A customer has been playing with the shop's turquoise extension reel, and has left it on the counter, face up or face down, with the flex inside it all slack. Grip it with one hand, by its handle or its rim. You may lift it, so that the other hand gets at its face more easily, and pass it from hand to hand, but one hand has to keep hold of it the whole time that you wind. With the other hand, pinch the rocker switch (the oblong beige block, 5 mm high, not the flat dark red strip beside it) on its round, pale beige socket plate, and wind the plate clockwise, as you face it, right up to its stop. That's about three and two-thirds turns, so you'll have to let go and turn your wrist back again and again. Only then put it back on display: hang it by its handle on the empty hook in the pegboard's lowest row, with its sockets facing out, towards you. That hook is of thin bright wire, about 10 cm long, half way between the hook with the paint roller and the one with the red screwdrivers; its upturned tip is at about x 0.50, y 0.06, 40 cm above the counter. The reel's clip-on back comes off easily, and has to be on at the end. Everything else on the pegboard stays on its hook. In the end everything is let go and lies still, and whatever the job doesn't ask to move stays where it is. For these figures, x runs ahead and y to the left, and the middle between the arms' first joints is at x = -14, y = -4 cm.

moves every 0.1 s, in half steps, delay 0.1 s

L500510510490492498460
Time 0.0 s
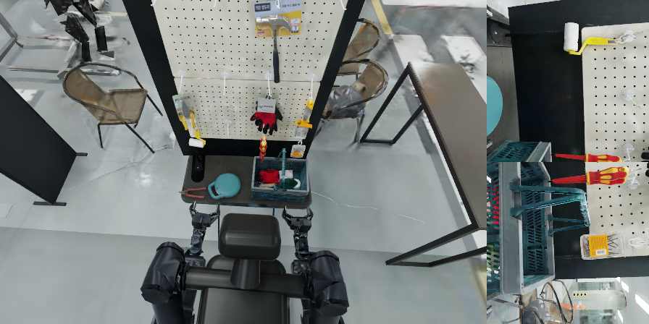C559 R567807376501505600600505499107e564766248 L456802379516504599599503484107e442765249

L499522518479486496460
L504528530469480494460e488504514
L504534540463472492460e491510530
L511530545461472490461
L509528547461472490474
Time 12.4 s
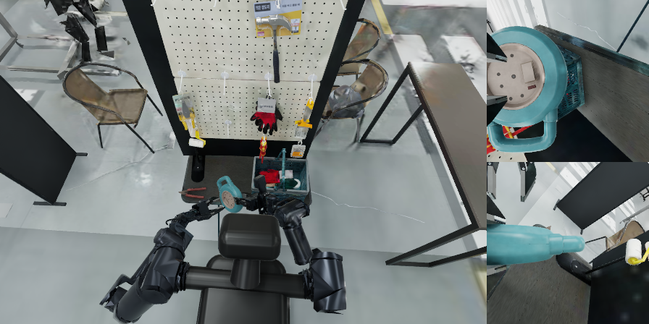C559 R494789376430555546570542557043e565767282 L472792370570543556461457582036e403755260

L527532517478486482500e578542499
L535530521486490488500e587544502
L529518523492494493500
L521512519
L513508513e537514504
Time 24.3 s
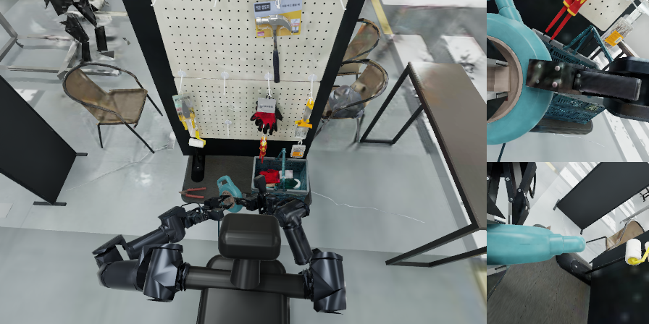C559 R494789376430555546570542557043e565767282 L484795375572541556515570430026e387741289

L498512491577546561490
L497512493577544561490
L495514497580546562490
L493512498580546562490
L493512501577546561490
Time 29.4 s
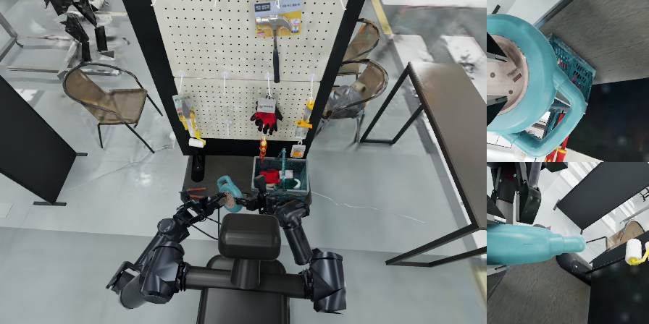C559 R494789376430555546570542557043e565767282 L478796377573540555509414551036e403757272

L500514490442466457500e559528455
L505508496463478470500
L508508504478486482500
L511510507489494493500
L515506509
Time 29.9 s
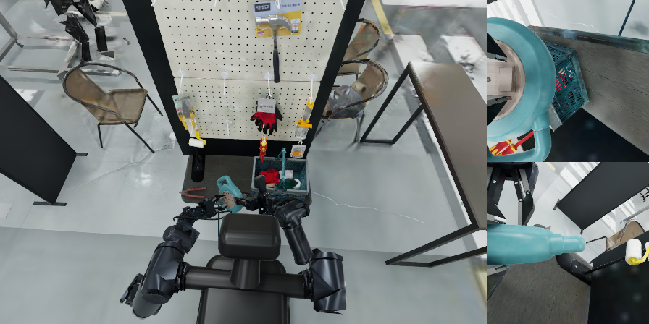C559 R494789376430555546570542557043e565767282 L478799376573541556473443577036e414763265

L509506505
L505504503
L501504502
hold
hold
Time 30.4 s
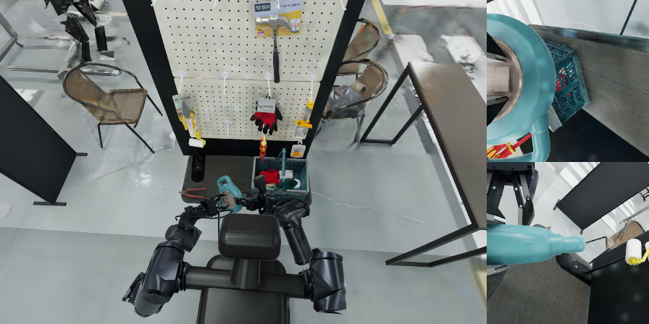C559 R494789376430555546570542557043e565767282 L480800377573541555472443578036e415763267

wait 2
L500500500509506508464
L498498501521510517464
L497494505548526538475
L498490507573542557475
L501488507578548563475
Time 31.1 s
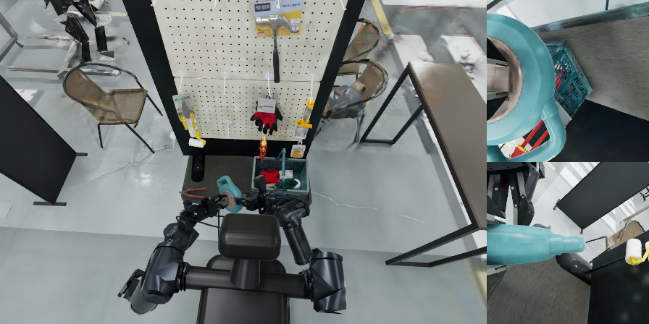C559 R494789376430555546571542557043e565767282 L480799378572541557497421561026e410761270

L502486506578548563490
L505486503580548564490
L506484501578546563490
L507486497578546563490
L509486495581546563490
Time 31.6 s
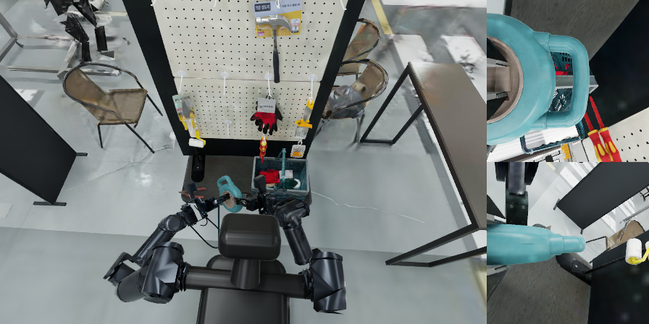C559 R494789376430555546571542557043e565767282 L481796379572541556559421482026e398753280

L511490491580546562490
L512492490578546563490
L511496488578546563490
L512498486580546562490e481478515
L509502485580546562490e484480512
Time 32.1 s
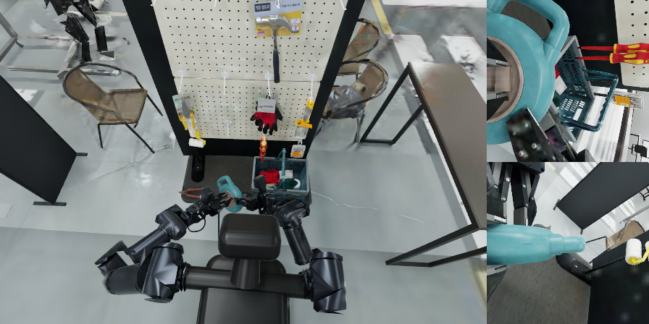C559 R494789376430555546570542557043e565767282 L483794377572541556561503421026e390746285

L509504485577546561490
L507506487577546561490
L504508486577546561490
L503510488580546562490
L500512490580546562490
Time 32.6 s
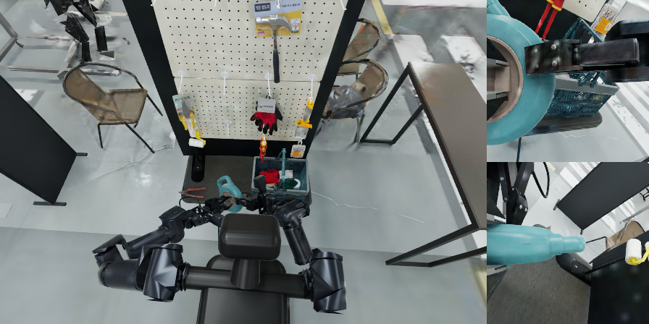C559 R494789376430555546570542557043e565767282 L484796375572541556500581441026e387740290

L499514493577546561490
L496514495577546561490
L495512497577546561490
L492512499577546561490
L491510502577546561490
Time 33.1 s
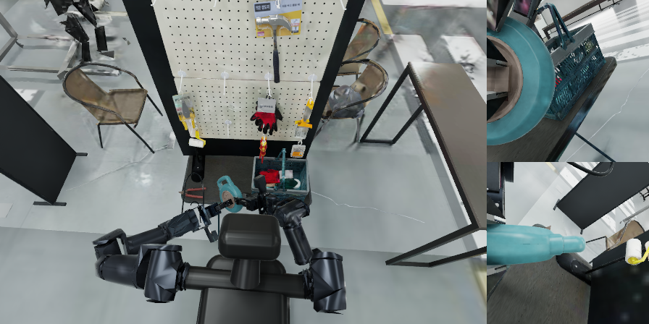C559 R494789376430555546570542557043e565767282 L483799374572541557439577521026e385737294

L491508505579546560490e499496506
L491506507579546560490e499496506
L491504507577544561490
L492502509577544561490
L493498511577546561490
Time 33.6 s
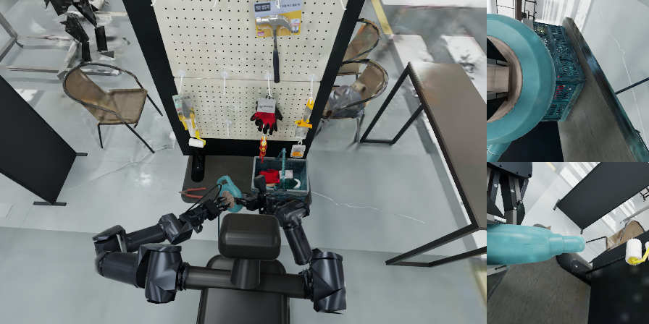C559 R494789376430555546570542557043e565767282 L481800376572541556440495580026e385735297

L495496509563536550490
L495496507547528537490
L497498502523514520490
L498500501504502505490
hold
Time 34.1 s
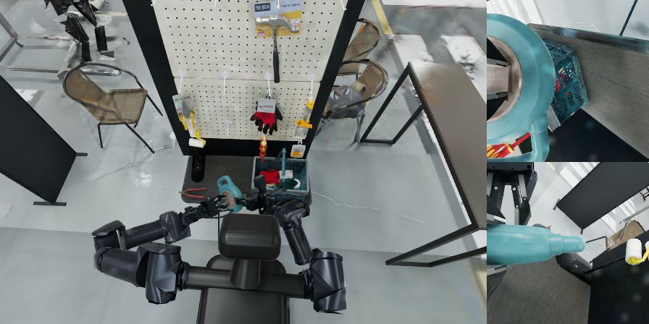C559 R494789376430555546571542557043e565767282 L480800377572541556471444578026e384732300

hold
hold
L498500497500500500514
L498498497500500500511
L490494490500500500509
L482492487
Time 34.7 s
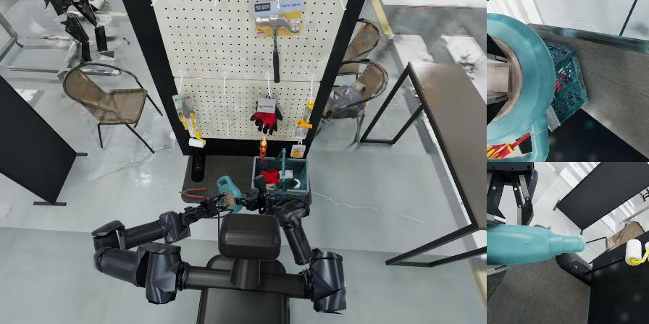C559 R493789376430555546570542557043e565767282 L480800377572541556471444578034e384732300

L486496486482490487500
L496500488465480472500e495494497
L504502486443468454500e499502496
L506504488423458442500
L509502485419456437500
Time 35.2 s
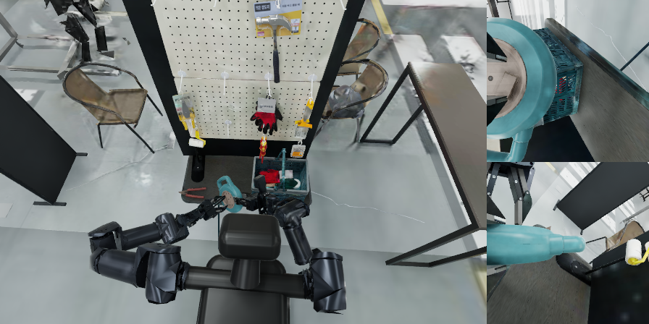C559 R494789376430555546570542557043e565767282 L477799374572541556445484582036e382730298

L514496486419454434500
L514494486419454434500
L514490489420454436500
L512488493419454437500
L512484496419454437500
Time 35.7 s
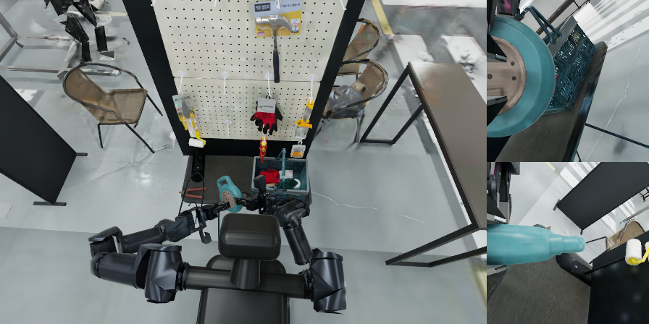C559 R494789376430555546570542557043e565767282 L480798372572542556437573527036e382733294

L510482500420454436500
L508484501420454436500e506520475
L505486503420454436500e509522473
L502488506418452435500
L498490510419454437500
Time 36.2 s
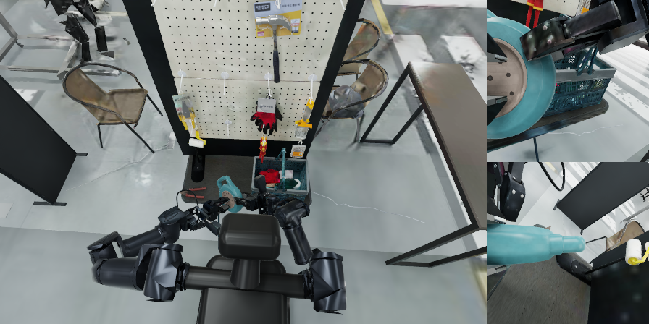C559 R494789376430555546570542557043e565767282 L482795372572541555497582443036e383736290

L497488512420454438500
L493494513417452438500
L492494512419452437500
L489500512419452437500
L487502513419452437500e528538468
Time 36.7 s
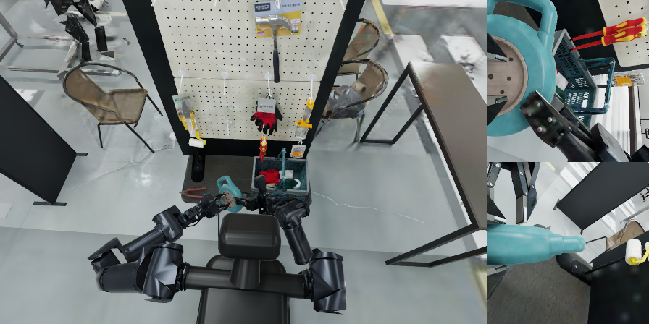C559 R494789376430555546570542557043e565767282 L481793374573541555559502420036e387741285

L486506514418452440500e533542468
L483508514417452438500
L483510511419452437500
L483514508417450438500
L486518501416452437500
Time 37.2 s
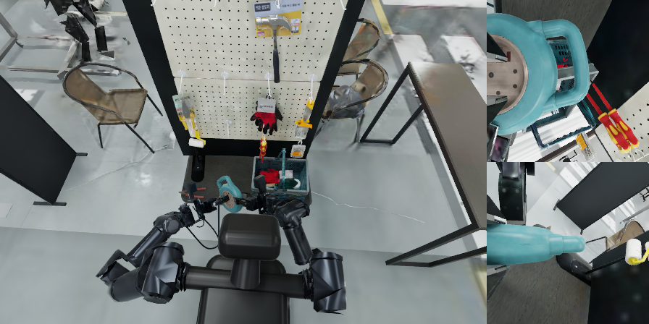C559 R494789376430555546570542557043e565767282 L479793377573540555561426473036e394750279

L489520499417452438500
L491522495417452438500
L495518491418452435500
L497518490429460447500
L500514490441466455500e563526457
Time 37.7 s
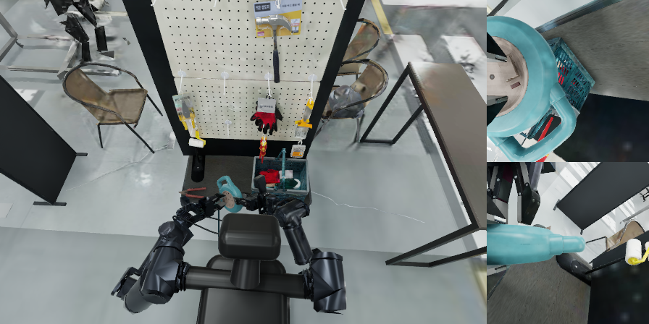C559 R494789376430555546570542557043e565767282 L477797377573541556501418558036e406759270

L506506498463478470500e550520473
L510506502478486482500
L509506508489494493500
L513504510
L509506505
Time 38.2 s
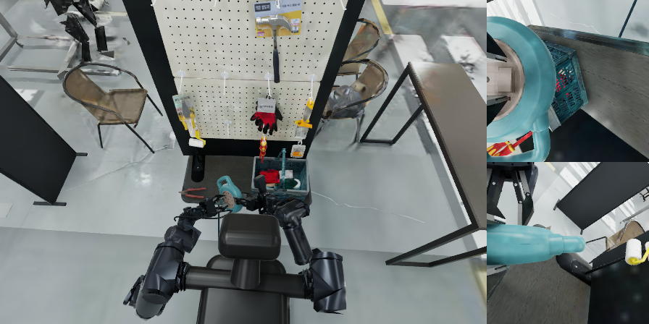C559 R494789376430555546570542557043e565767282 L479799377572541556472444578036e417764264

L505504503
hold
hold
hold
hold
L500500500511506507464
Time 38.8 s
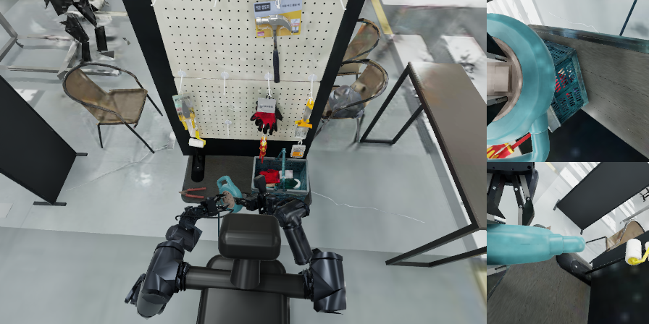C559 R494789376430555546570542557043e565767282 L480800377572541555472444578036e417764266

L498498501520512515464
L498494504547526537475
L498490507572540555475
L499488506576546560475
L502486506574546561490
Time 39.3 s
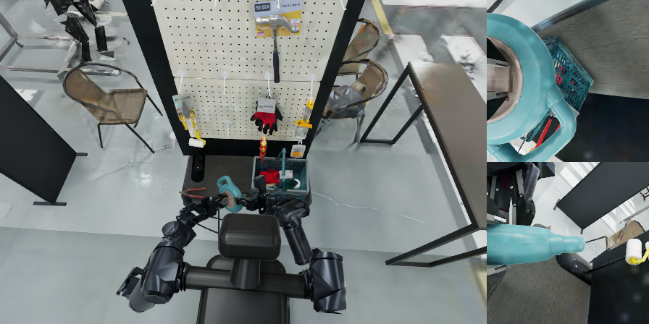C559 R494789376430555546571542557043e565767282 L480799378572540557503417556026e410761270

L504486505577546561490
L506486501577546561490
L507486497577546561490
L509488495577544561490
L509490493576544560490
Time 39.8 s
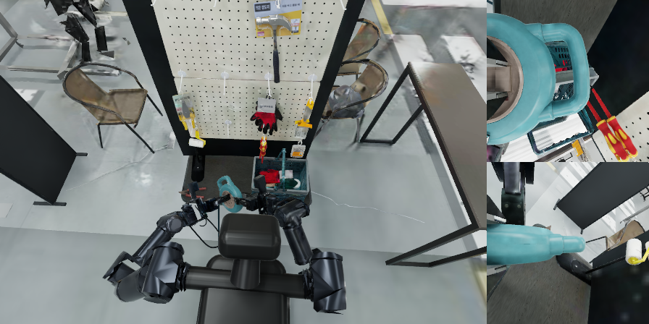C559 R494789376430555546571542557043e565767282 L481796379572541556564429469026e397753280

L511492491576544560490
L511494488576546560490
L512496486576546560490
L509500485576544560490e481478515
L509504485576544560490e484480515
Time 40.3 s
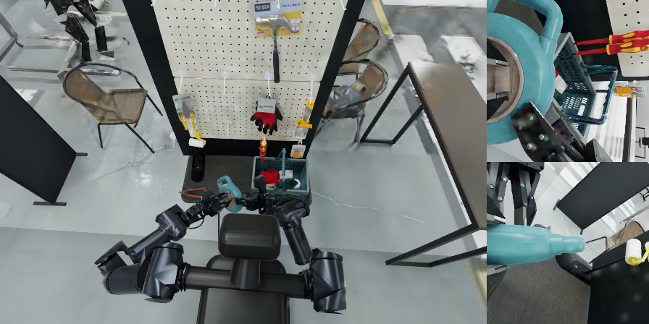C559 R494789376430555546570542557043e565767282 L483794377572541556556513418026e390745285

L509506485576544560490
L506508485576544560490
L504508489568540553490
L502508490557536546490
L502506493542526533490
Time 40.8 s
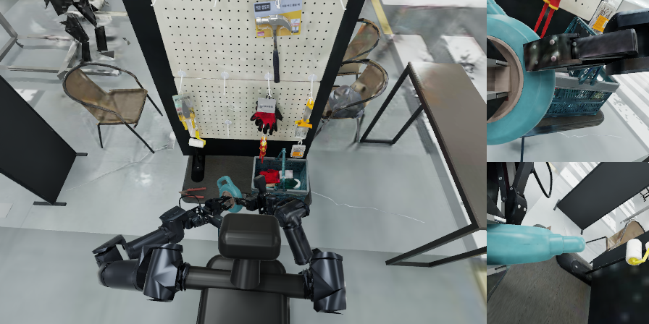C559 R494789376430555546570542557043e565767282 L484796375572541557505578438026e387741289

L501504494526516520490
L500502497512508508490
L502502496
L503502495
L502502493
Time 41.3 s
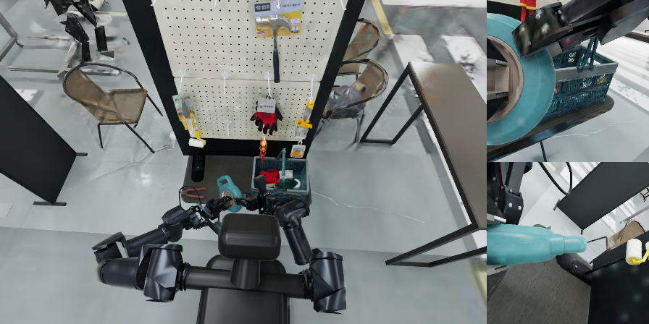C559 R494789376430555546570542557043e565767282 L484796374572541556483589457026e386739291

L501502494
L502502496
L502500496
L502500496
L502500496
L502500496
L502500496
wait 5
L502500496500500500514
L499500496500500500511
L488494489500500500508
L472488494
L462482500483488488500
L452474510467476475500
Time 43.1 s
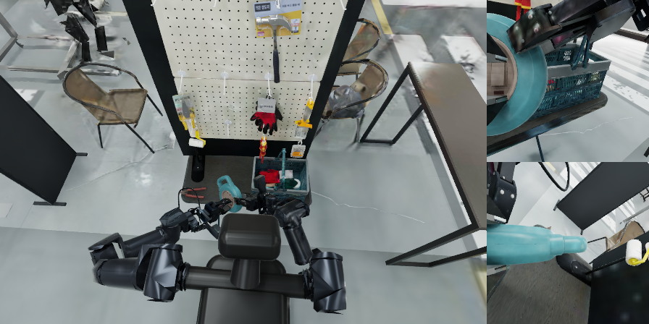C559 R493789376430555546570542558043e565767282 L483795370573541554485588454035e383736290

L443470541459470468500
L441474560453468463500
L440480582455468467500
L446484589457468468500
L460484581467474475500
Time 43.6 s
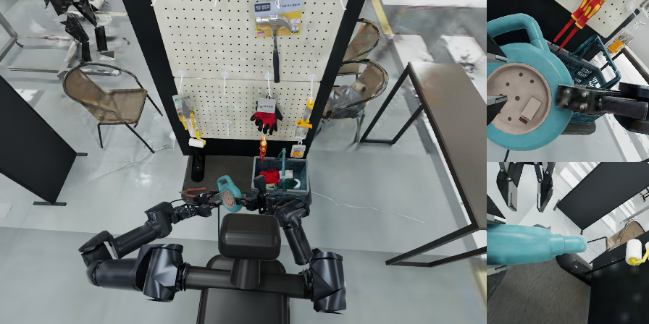C559 R493789376430555546570542557043e565767282 L471790379573542554524558423035e381732290

L467486567476480483500
L478492543488488492500
L486494524
L492498512
L492498509
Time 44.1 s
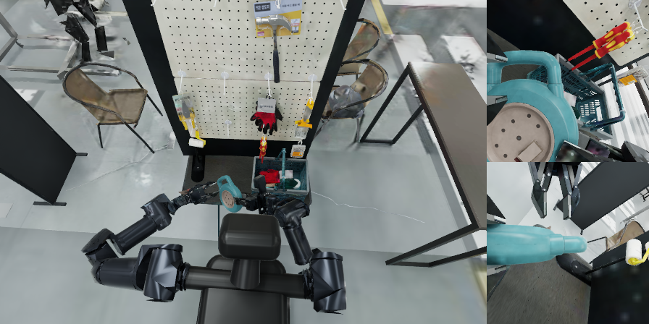C559 R493789376430555546570542557043e565767282 L467789389572542555538543418035e383734292

L492498509
L493498508
L497500505
L497500502
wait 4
L500498516500500500493
L500496528500500500493
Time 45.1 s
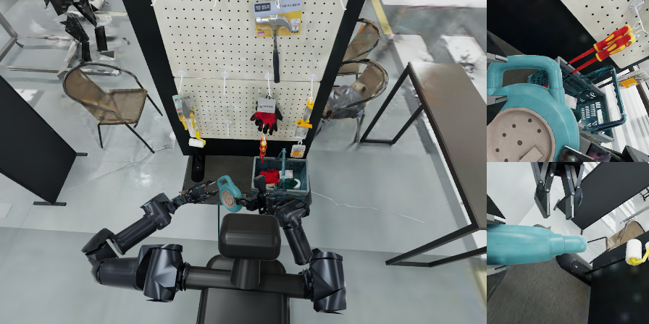C559 R493789376430555546570542557043e565767282 L466788390571542556539543419034e383735292

L508498539500500500495
L517502543
L527508537
L533514532
L530516522
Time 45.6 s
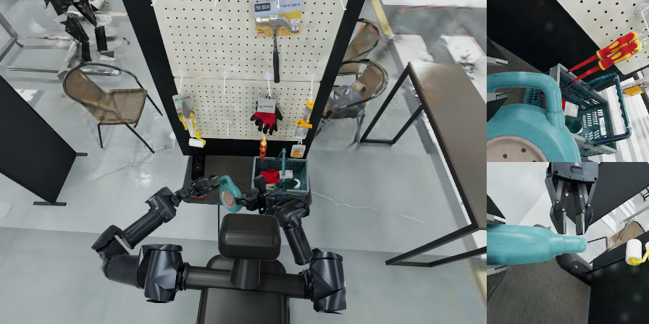C559 R493789376430555546570542557043e565767282 L469790399571542556539543419029e389740297

L525510516
L516506510
L512504506
L505504503
L504502499
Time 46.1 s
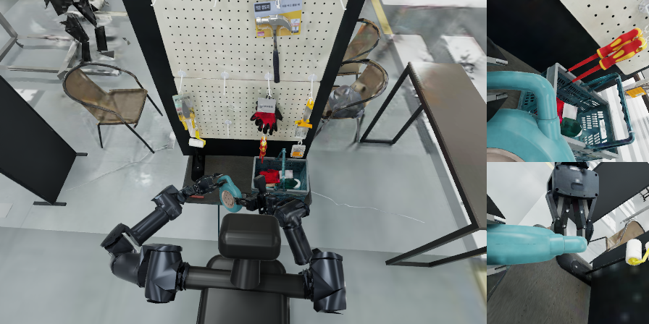C559 R493789376430555546570542557043e565767282 L473792403571542557539543419029e393743300

hold
hold
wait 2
L502500499501500502472
L502500499500500500472
L502500499500500500483
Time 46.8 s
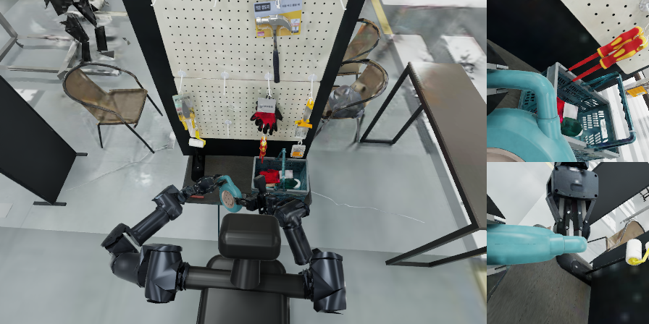C559 R494789376430555546570542557043e565767282 L474792403571542556539543419018e393744301

L500500500500500500483
L500500500500500500483
hold
R500500500500500500533
R500500500500500500533
R500500500500500500529
R500506497497500500512 L500496503
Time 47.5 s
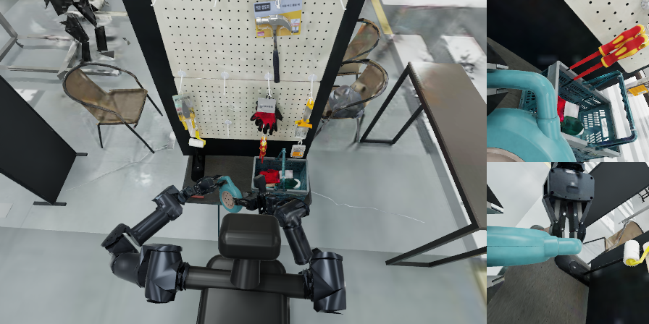C559 R493788376430554546570542558063e565767282 L474793402571543556539543418018e393744300

R500506497 L500496503
R502504499 L501496502
hold
hold
R519490485
R539476472
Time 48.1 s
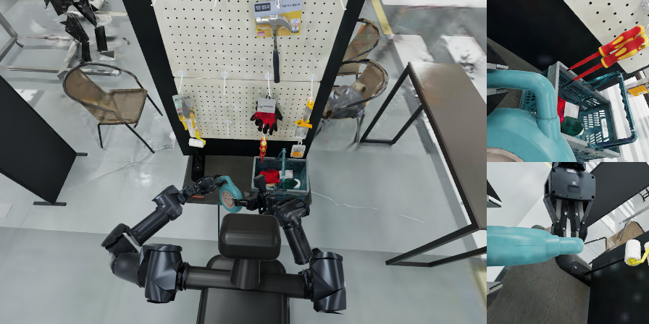C559 R494788376430554546570542558075e566767281 L474793403571543556539543419018e393744300

R563468454
R577468439e571494448
R583476428e586486434 L499488506508496507490
R591488428 L499476508517490515490
R571492435 L500458510527484524490
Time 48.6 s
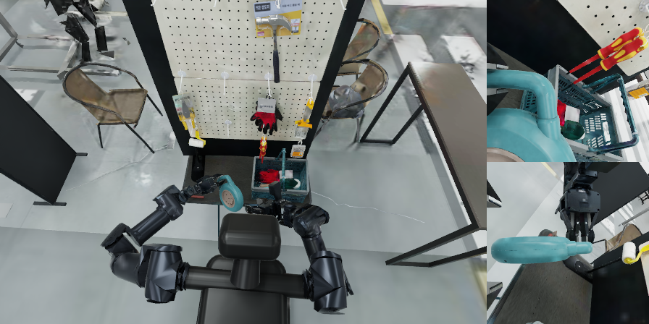C559 R508780364429554545569543558075e578766273 L474792403569542558539546420018e393744300

R557498444 L503450510533480532490
R539500456e551474452 L509438511540476537490
R528502468e547474463 L510430515545474541490
R519506482 L514424514545474541490
R507504492 L515424516545474541490
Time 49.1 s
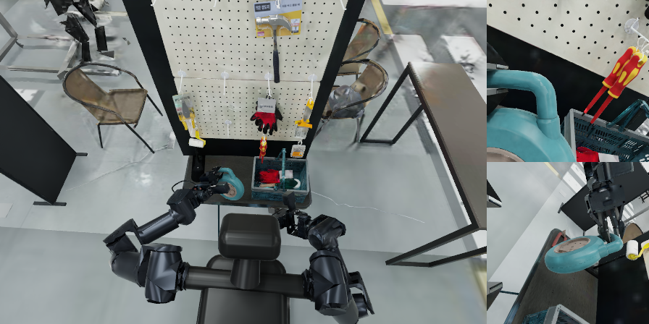C559 R521778351430554546570542557075e590761259 L472776409537534587531583454018e395744302

L515424516547472542490
L514426517547472542490
Re516492500 L515440516537478534490
Re518490501 L511452514531482529490
R502504499 L506474508518492516490
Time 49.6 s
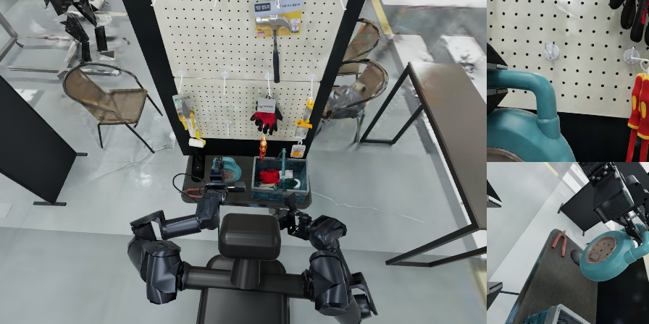C559 R521778351430554546570542557075e592760258 L474758413506505600504600495018e408748314

L504492502505498506490e509506498
L497496500e502508490
L496500501
L496500501
L497498500
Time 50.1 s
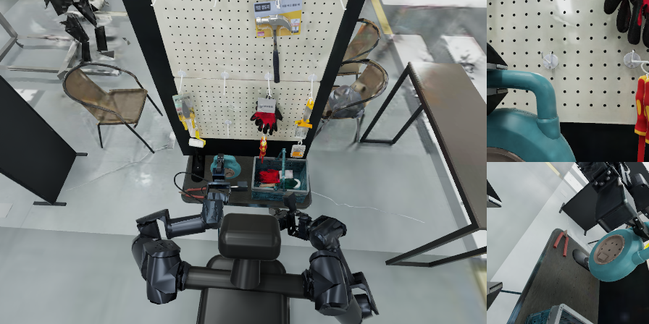C559 R521778351430555546570542557075e593760258 L474756414504501600500600499018e412749316

hold
hold
hold
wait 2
L503480507
L507460515500502500490
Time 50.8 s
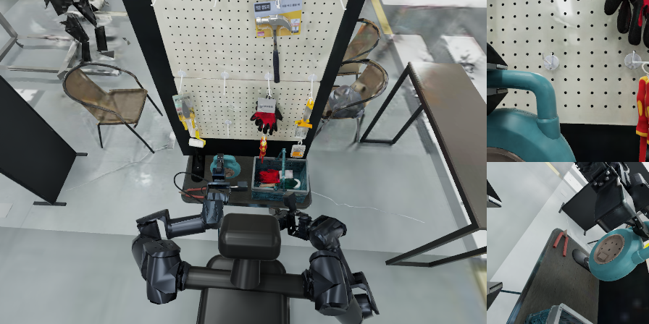C559 R521778351430555546570542557075e593759258 L474756414503501600499600499018e412748317

L512432531
L511422545504504499490
L508438552e513488523
L506462552e518498513
L500488551
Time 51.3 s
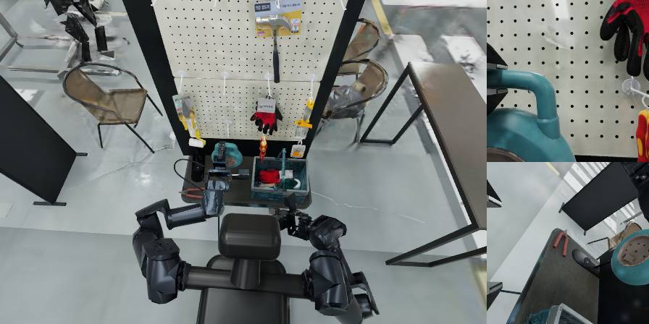C559 R521778351430555546570542557075e593759258 L477743423506500600499600500018e413744323

L501494553
L499492550
L501494546
L498500545
L498506548
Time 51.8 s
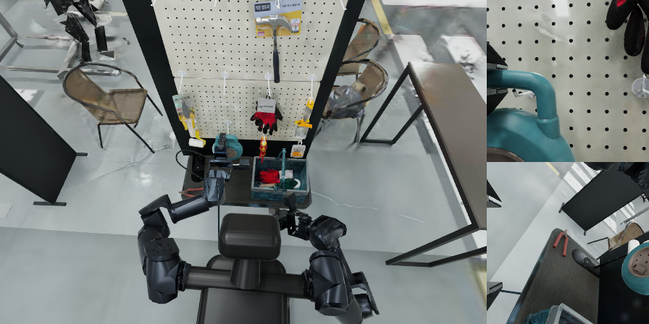C559 R521778351430555546570542557075e593759258 L477743435505500600499600500018e418743326

L498506545500498497490
L498506540499498496490
L504500527501500494490
L503504516501500494490
L503504507
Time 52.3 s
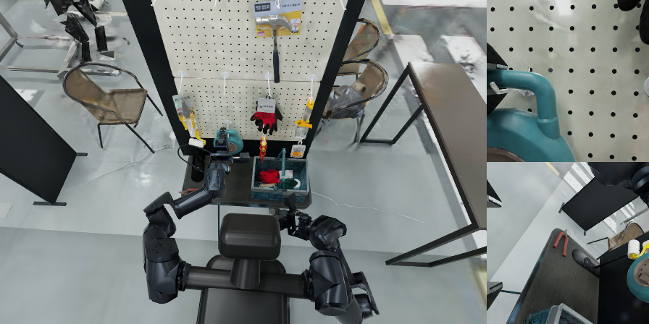C559 R521778351430555546570542557075e593759258 L477745444505500600502600500018e423743329

L501504502
hold
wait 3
L500502500500502500514
L500502500500500500509
L500502500500500500506
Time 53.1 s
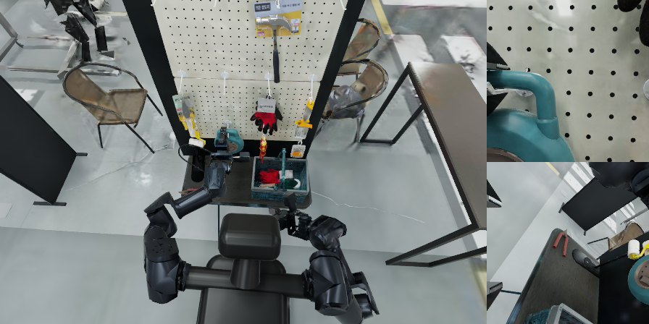C559 R521778351430555546570542557075e593759258 L478745445505499600504600500019e424744329

hold
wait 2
L500502490
L498502481
L496502457
L496504437
